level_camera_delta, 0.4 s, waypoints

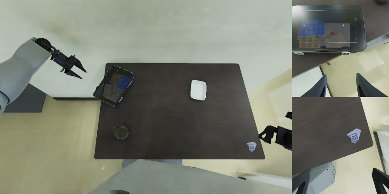R 527 621 55, 3 100 8, 92 0 -38, 89. L -344 683 406, 64 71 -30, -44 1 -90, 42. Base. Head 8 69. Camera 826, 0 93 37, 100 0 0

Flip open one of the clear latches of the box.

R500500500500500500500 L494558460496502502499 B500500500
